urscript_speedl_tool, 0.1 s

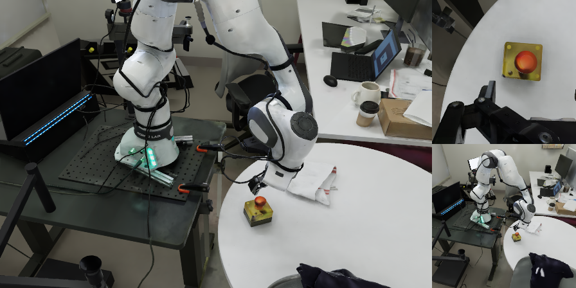R 150 809 749, -14 94 31, 92 1 38, 84. Camera 984, -1 64 77, 100 1 0

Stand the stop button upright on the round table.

halt
